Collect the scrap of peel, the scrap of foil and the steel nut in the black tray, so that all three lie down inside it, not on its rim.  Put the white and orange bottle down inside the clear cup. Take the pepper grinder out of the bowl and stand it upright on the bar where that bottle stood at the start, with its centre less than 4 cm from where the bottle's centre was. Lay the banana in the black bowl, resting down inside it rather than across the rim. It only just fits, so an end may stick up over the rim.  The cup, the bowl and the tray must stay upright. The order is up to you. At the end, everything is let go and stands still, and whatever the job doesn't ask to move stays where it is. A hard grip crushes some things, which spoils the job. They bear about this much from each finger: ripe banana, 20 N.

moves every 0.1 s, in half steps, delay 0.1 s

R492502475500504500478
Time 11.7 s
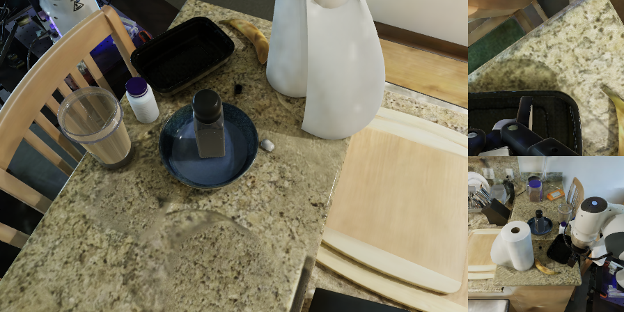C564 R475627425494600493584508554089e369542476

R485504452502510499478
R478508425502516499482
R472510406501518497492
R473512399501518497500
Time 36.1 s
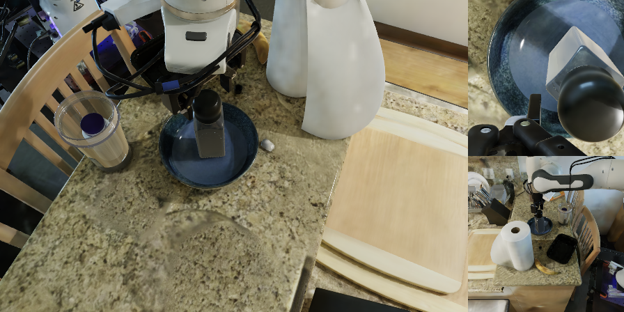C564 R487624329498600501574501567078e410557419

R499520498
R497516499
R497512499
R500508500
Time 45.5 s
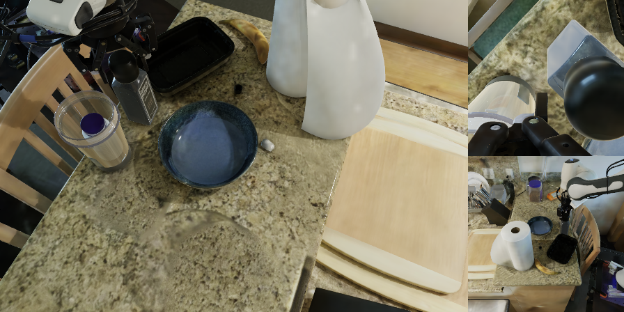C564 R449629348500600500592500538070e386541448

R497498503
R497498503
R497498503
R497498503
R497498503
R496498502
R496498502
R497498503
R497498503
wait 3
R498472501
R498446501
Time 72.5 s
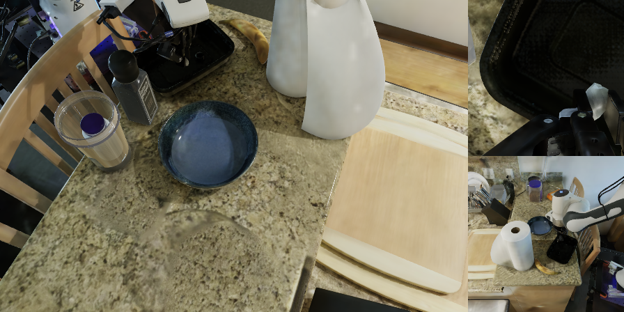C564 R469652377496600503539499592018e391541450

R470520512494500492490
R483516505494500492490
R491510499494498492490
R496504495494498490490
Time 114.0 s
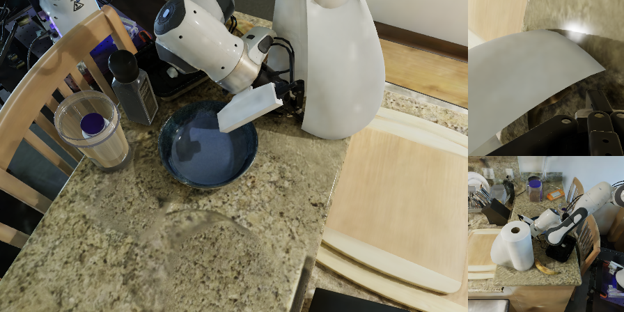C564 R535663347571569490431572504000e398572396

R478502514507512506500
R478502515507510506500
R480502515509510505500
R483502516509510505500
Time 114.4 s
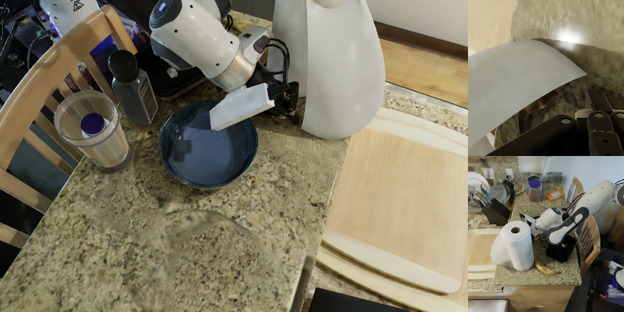C564 R531663346569571487429570508000e398569399

R488502518508506503500
R491502521506504504500
R497502523505504502500
R498502522505504502500
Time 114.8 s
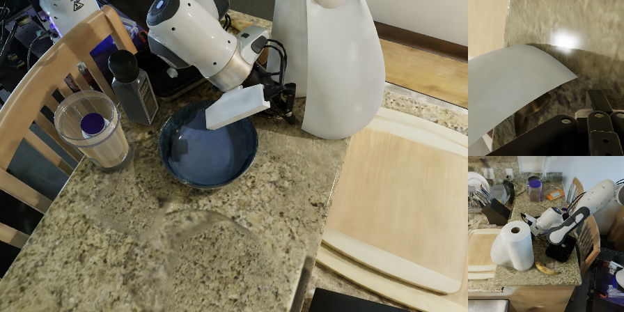C564 R530663345568572486428569510000e398568400

R498500522505502502500
R500500522505502502500
R499500520
R500500515
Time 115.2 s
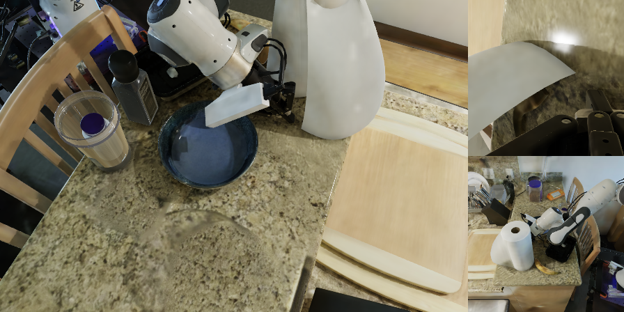C564 R529663347567573486428569511000e398567400

R499500509
R502500504
hold
hold
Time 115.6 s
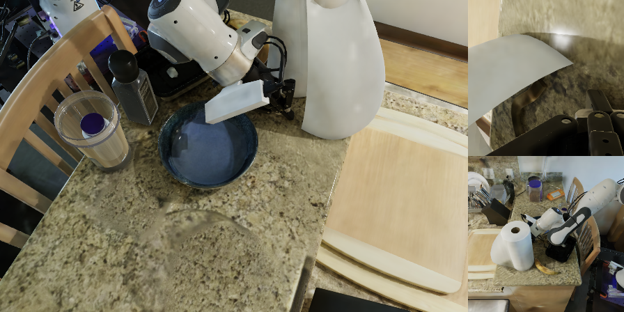C564 R529663348567573487428568512000e398566401

hold
R505490502497494497500
R508482503493490494500
R517476504489484489500
R520476502484480487500
R526482500482476483500
R532488498482476482500
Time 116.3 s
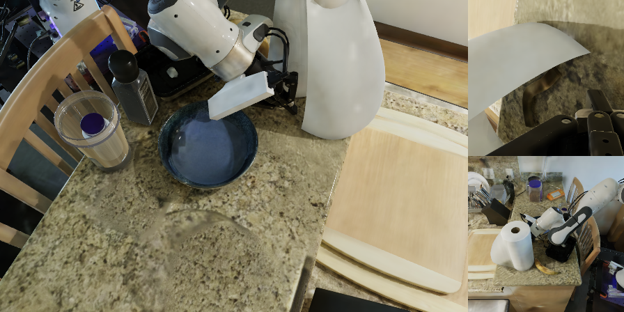C564 R531660350569572488428569506000e397566401

R539494495483478479500
R544496491485480478500
R546496485487482479500
R548494480490484480500
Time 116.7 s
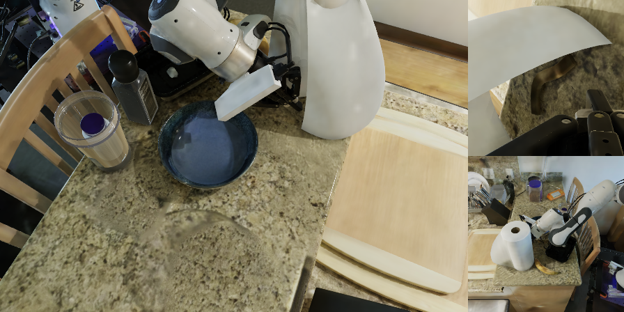C564 R534660352573568490431573495000e396570397

R545494477491490482500
R539494475494492485500
R538494476495494487500
R538494478495496489500
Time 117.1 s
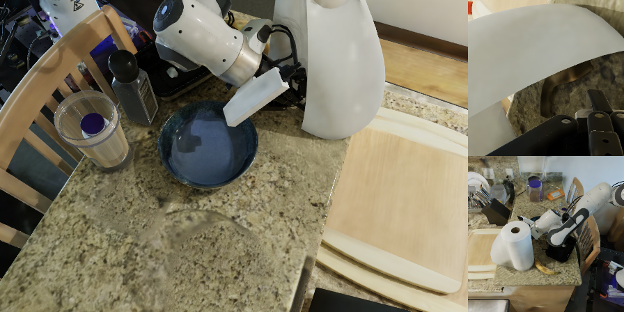C564 R538660351576565492434575490000e396574394

R537496480496496491500
R537498480494496492500
R535502479495496493500
R533504475495498493500
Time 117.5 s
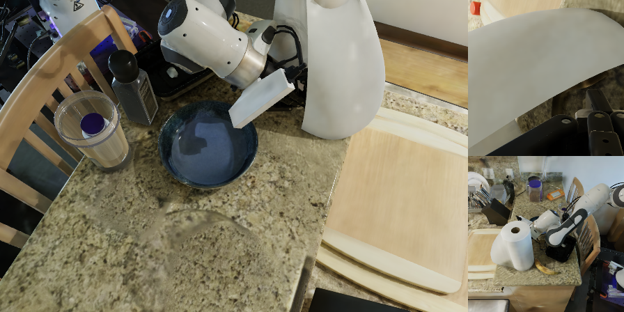C564 R541660351577563493436576490000e397576393

R527506476496498495500
R521508476496498495500
R517508478496498495500
R513508479494498496500
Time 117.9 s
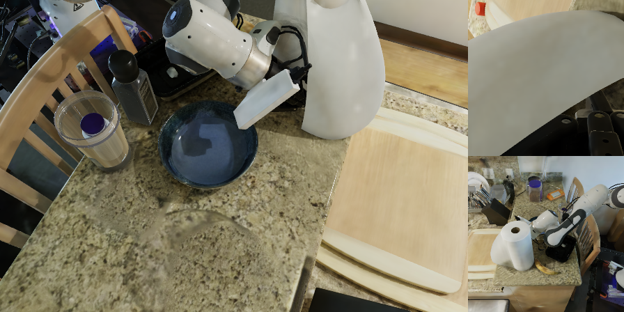C564 R543659351578563493437577490000e398578392

R513508479495498498500
R513506479495498498500
R512506482
R510504487
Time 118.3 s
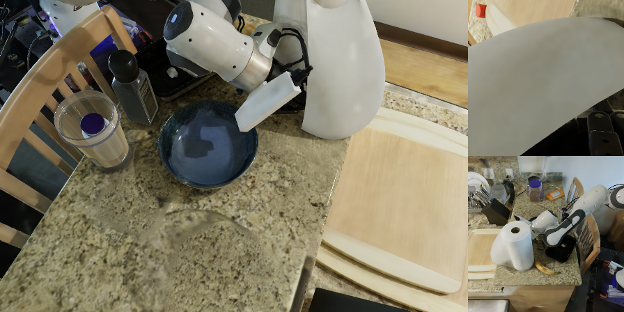C564 R544660349578562493437577489000e399579391

R506504493
hold
hold
R498496501
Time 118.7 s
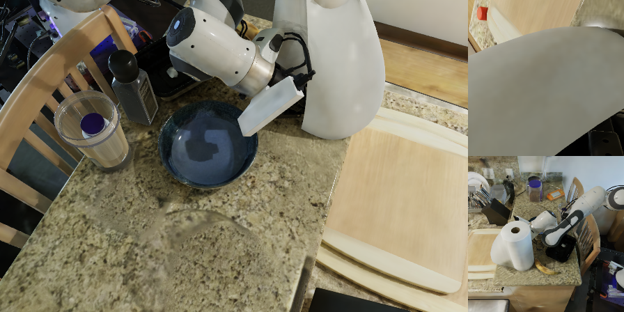C564 R545661348578562493438578488000e400581390

R496496502
R496498502
R497498503
R497498503
R497498503
R497498503
R497498503
R497500503
R497502503
R497506503
R496508502
R496512502
R496514502
R496516502
R498516501
R498512501
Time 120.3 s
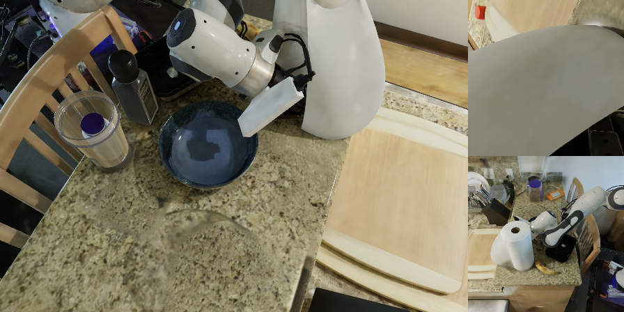C564 R545662348578562493438577488000e400581390

R500510500
R492510501
R486510502
R479510502
R473510503
R467510503
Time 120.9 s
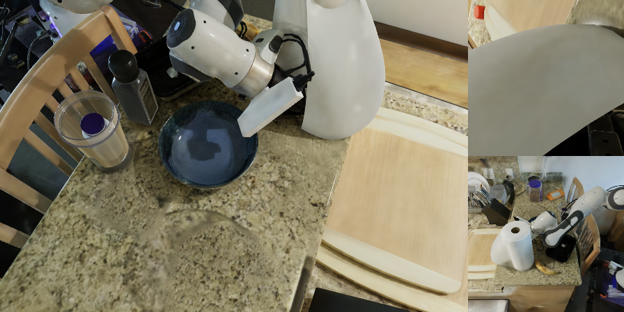C564 R545662348578562493438577488000e400581390

R461510505
R459508506
R459508506
R466506507
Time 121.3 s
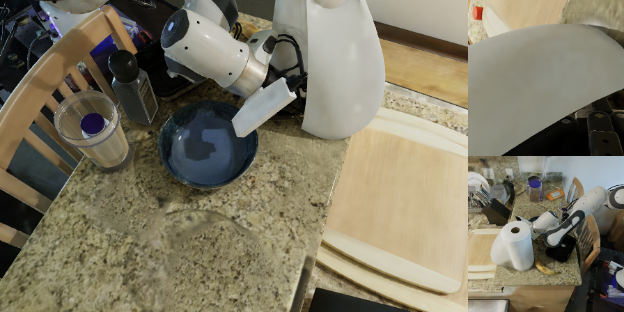C564 R542663348578562492438577488000e398581390

R469500509
R470500510
R472500510
R478500509
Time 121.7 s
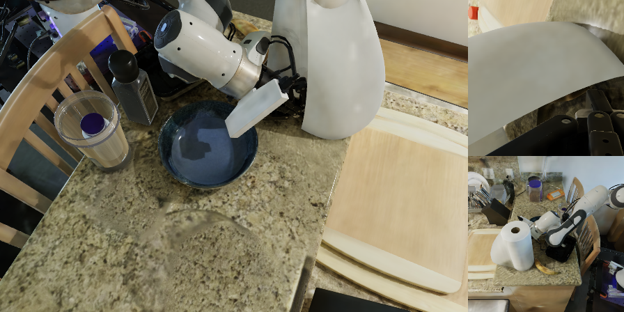C564 R539663348578562492437577489000e396580390

R482500508
R486500508
R488500507
R488500507
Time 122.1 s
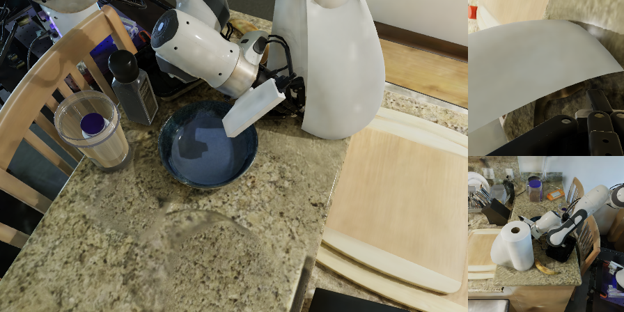C564 R538663348578562492437577489000e394579390

R489500505
R493500503
R496500502
hold
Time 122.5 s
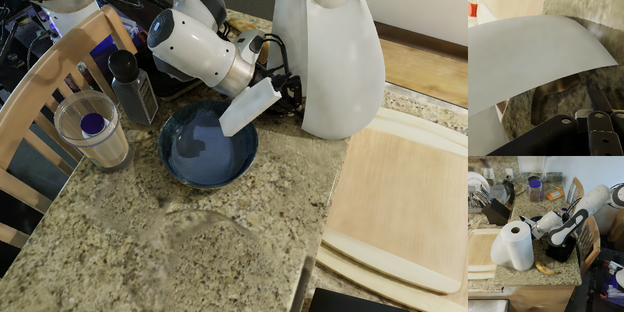C564 R536663349578562493438577488000e393579390

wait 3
R505492496497500499500
R508484492495502498500
R517480489490504496500
R524478486484506494500
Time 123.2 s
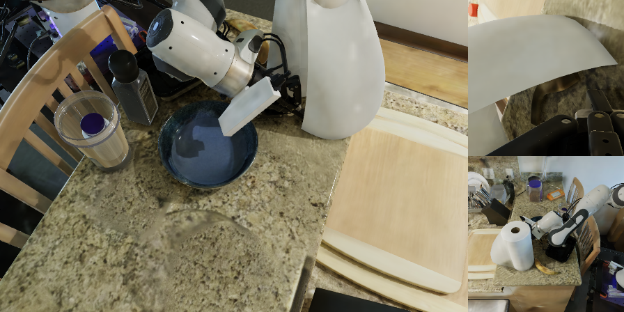C564 R536662349579561492438578488000e393579390

R532484484485506495500
R536492483486506497500
R537492478488506498500
R538492471493506499500
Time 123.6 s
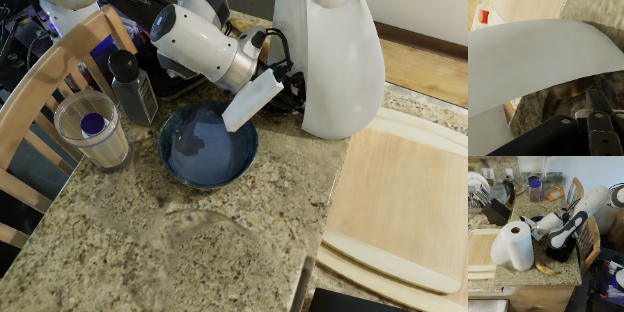C564 R539661349580559487440578483000e397578391

R530492473497506497500
R528492473499506498500
R527496476499506498500
R529498475502506499500
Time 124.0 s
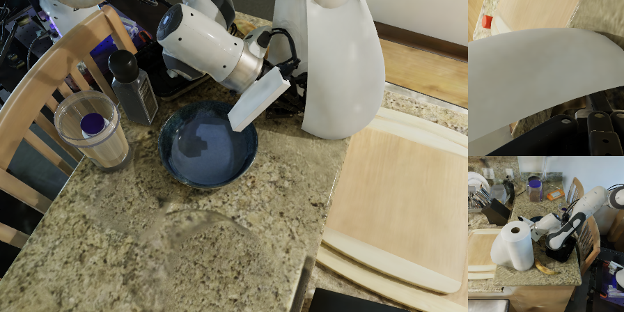C564 R541660347580558485440578481000e400578392

R532500478502506499500
R532502478504506498500
R535504479504506498500
R529506481504506498500
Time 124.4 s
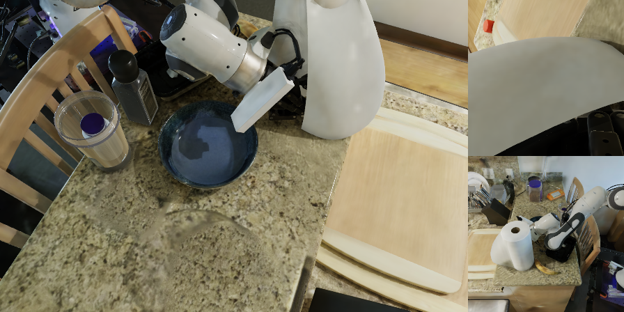C564 R543660346580558484440578480000e401578393

R525506483506506500500
R522506485506504500500
R520506485506504500500
R520508485506504500500
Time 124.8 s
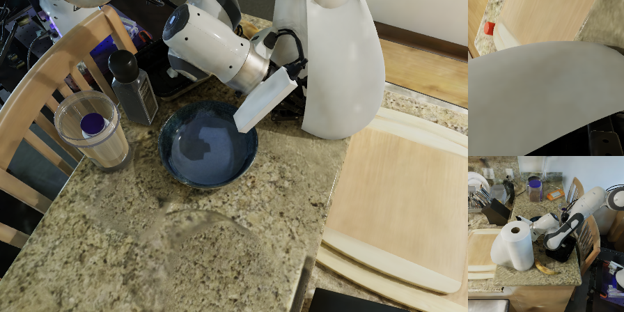C564 R544660345580558484440577479000e403579393

R521508487506504500500
R520508490506504498500
R515506494
R509504496
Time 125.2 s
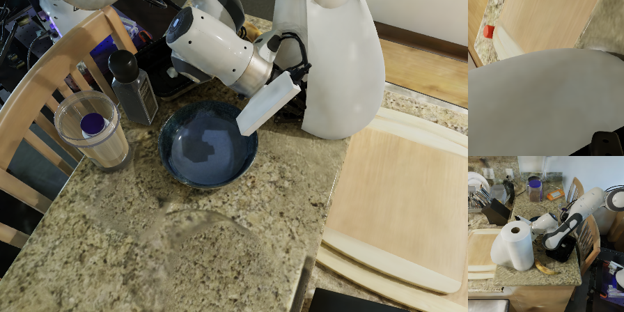C564 R546660344580558484440578482000e404580392

hold
hold
R496496500
R496496502
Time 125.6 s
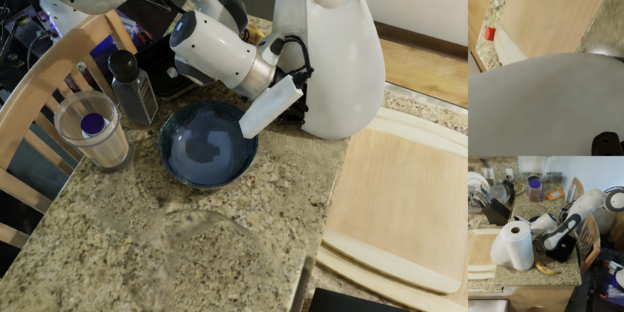C564 R547661343580557484441579483000e405581392

R496498502
R496498502
R496498502
R496498502
R496498502
R496498502
R496500502
R496504502
R496506502
R496508502
R496512502
R499514503
R499512503
R500510504
R499508507
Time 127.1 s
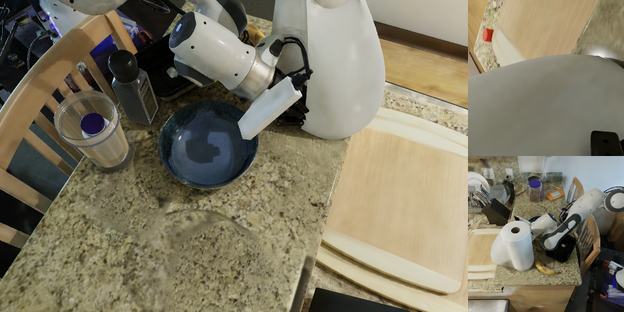C564 R546662343580558484440578483000e405582392

R496508510
R492508512
R488508514
R485508517500498500500
R482508518501496502500
R479508522500494504500
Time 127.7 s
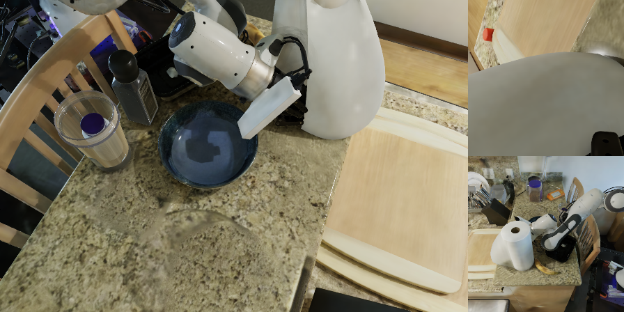C564 R546662343580557484440578483000e404581392

R478508524500492504500
R478508524500488504500
R478508526500486506500
R478508526500484506500
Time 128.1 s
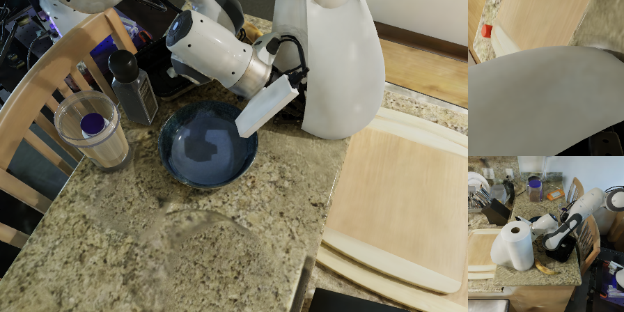C564 R545662344580558485440578483000e403581392

R478508526499482507500
R481508527498480505500
R485508526497478503500
R487508527499478503500
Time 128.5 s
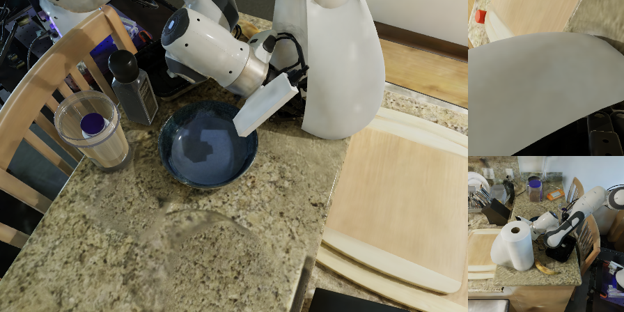C564 R542662346578561489438576480000e399580391

R491508525498476501500
R493508525498476501500
R495508524498476501500
R497506523500476500500
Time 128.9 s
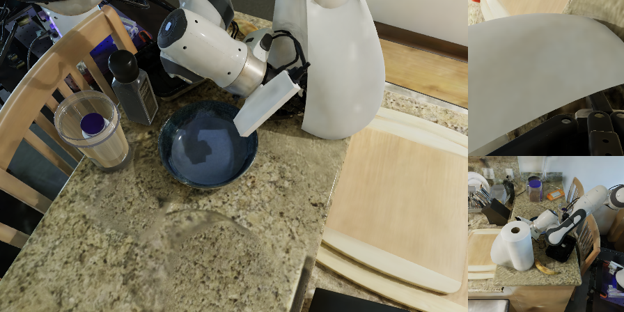C564 R541662349577563496438574475000e395581389

R498506522499474498500e463550468
R500504522499474498500
R502500516498474496500
R506498508498480496500
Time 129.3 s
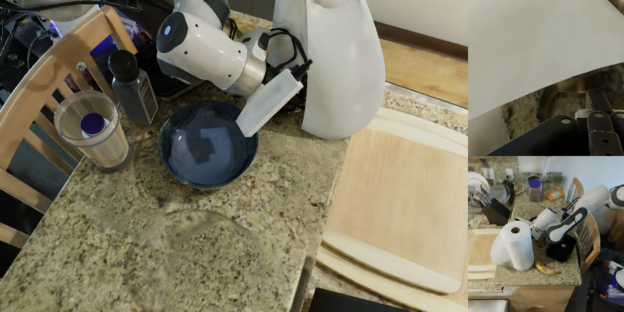C564 R539663353575566503438573470000e391584387

R508498503498486494500
R509498501498490494500e485538480
R509498501498492494500
R508498499498494494500
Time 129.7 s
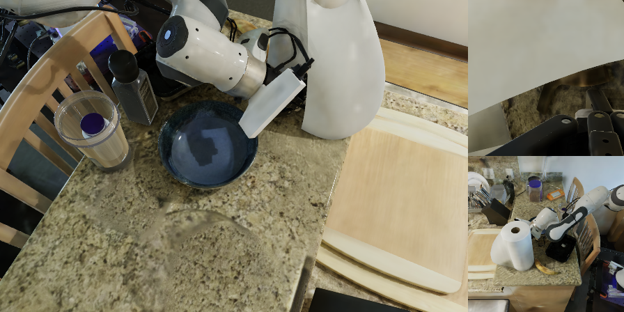C564 R539663354575566507440572466000e390586385

R506498498500496496500
R505498496
R503498497
R503498497
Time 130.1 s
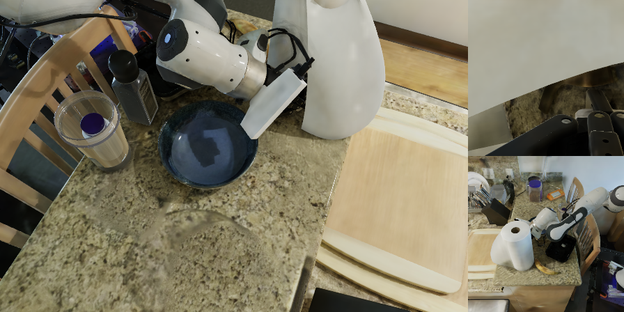C564 R540663354576565508442573465000e389589384

hold
hold
hold
hold
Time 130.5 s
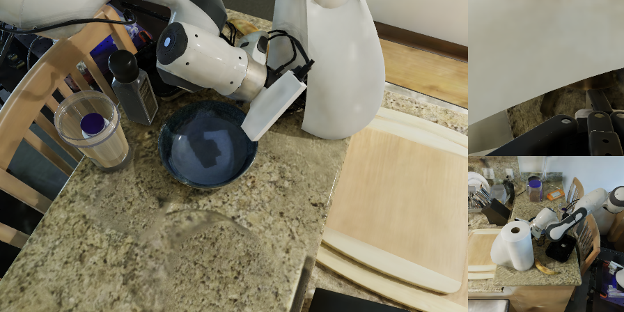C564 R540663353576564509442574465000e388590383

hold
R500500500
R500502500
R500506500
R498508501
R498508501
R498508501e498508496
R500508500e498508496
R500508500
R500508500
R498508501
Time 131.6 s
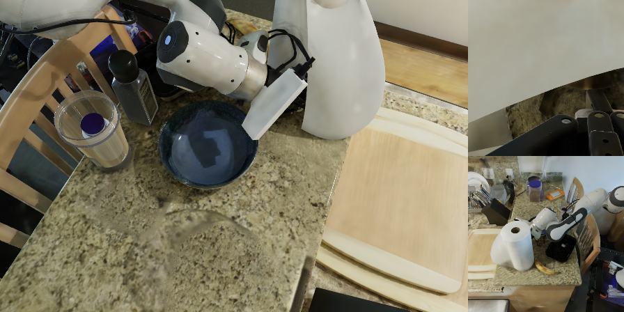C564 R540663353576564508442573463000e388590383

R498508501
R498508501
R498508501
R498508501
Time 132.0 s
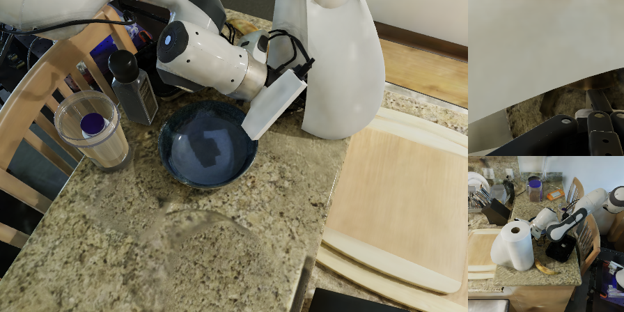C564 R540663353576564508442573464000e388591383

R498508501
R498508501
R498508501
R498502501
R498498501
R498492501503504501500
R500486500504506500500
R501482497507510501500
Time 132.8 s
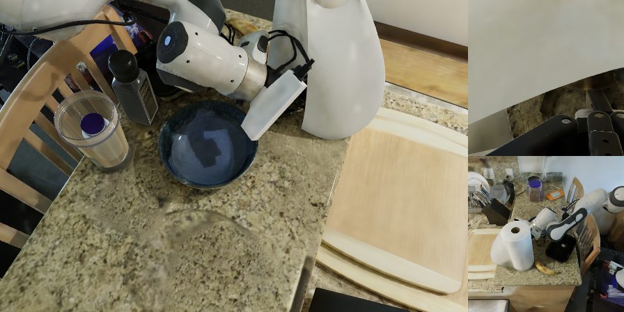C564 R540663353576564508442574466000e388591383

R503478497512516502500
R507476495514522503500
R511474491517526504500
R515474489516528502500
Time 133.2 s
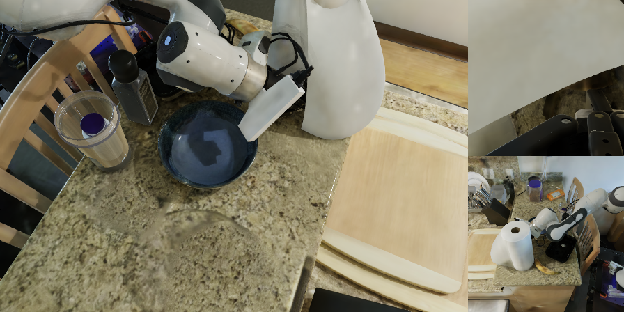C564 R541663353576564508439576475000e388591383

R518474486514528503500
R519478483510526502500
R518480482508524503500
R515480483501518502500
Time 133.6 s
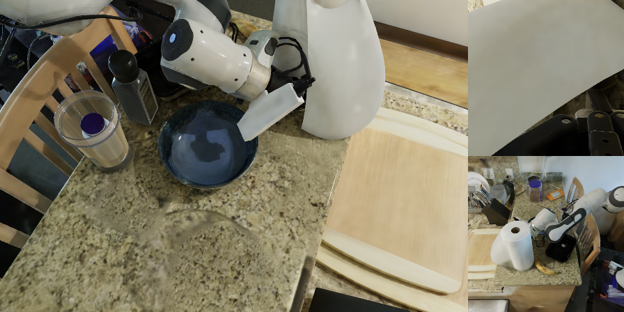C564 R542663353576564507436576490000e391589384

R511478485498512501500
R505476487496508500500
R503476486496508500500
R501478487496506500500
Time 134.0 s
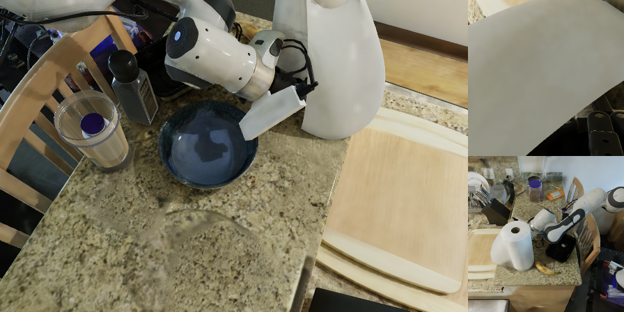C564 R544663352576565505436576494000e393588385

R502478488496506500500
R501478493494504500500
R501482497494502500500
R500490500
